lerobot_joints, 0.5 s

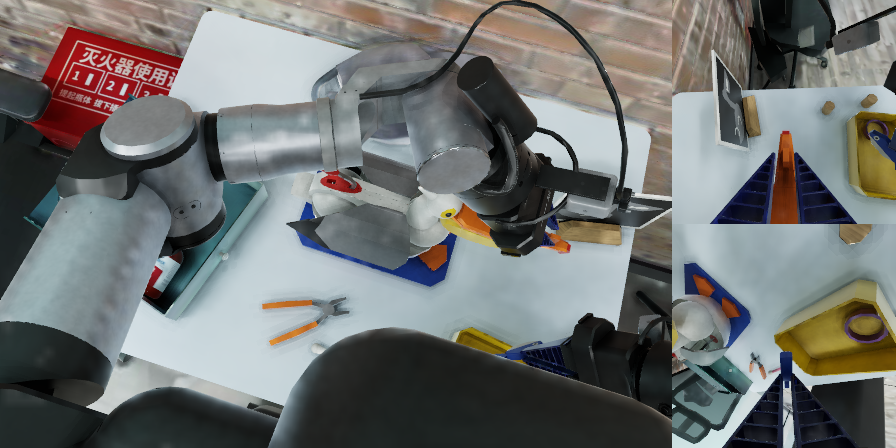R joints 4 -74 13 -123 -97 57 -24, 225 -200 120, 8 57 -82, -71 -54 -45, 10. L joints -71 23 -58 -80 82 55 120, 374 -178 175, -2 -70 -72, -100 3 -1, 21. Camera 128 35 872, 25 8 -97, 29 -96 0
{"right_j1.pos": 3.5, "right_j2.pos": -74.2, "right_j3.pos": 13.0, "right_j4.pos": -122.5, "right_j5.pos": -97.0, "right_j6.pos": 57.0, "right_j7.pos": -24.4, "right_grip.pos": 10, "left_j1.pos": -71.3, "left_j2.pos": 23.4, "left_j3.pos": -57.8, "left_j4.pos": -79.8, "left_j5.pos": 82.0, "left_j6.pos": 54.6, "left_j7.pos": 120.3, "left_grip.pos": 20}

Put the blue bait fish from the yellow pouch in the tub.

{"right_j1.pos": 6.6, "right_j2.pos": -65.7, "right_j3.pos": 19.6, "right_j4.pos": -119.2, "right_j5.pos": -84.9, "right_j6.pos": 53.7, "right_j7.pos": -34.1, "right_grip.pos": 0, "left_j1.pos": -73.2, "left_j2.pos": 25.7, "left_j3.pos": -56.6, "left_j4.pos": -84.4, "left_j5.pos": 81.9, "left_j6.pos": 56.2, "left_j7.pos": 116.4, "left_grip.pos": 23}
